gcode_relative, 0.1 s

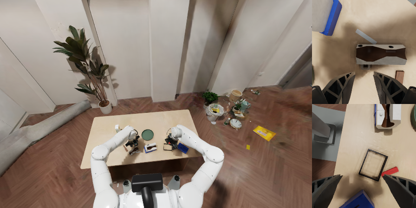R 447 -208 125, -1 18 -98, 97 24 4, 70. L 509 150 56, 1 -1 -100, -59 81 -1, 30. Camera -78 -30 1257, 68 -5 -73, -7 -100 0

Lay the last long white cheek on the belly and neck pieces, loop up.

T1 G91 G1 X0.0 Y0.0 Z0.0 A0.0 B0.0 C0.0 S70.4
T2 G91 G1 X-0.6 Y-0.9 Z-5.1 A0.1 B-0.1 C0.0 S30.1
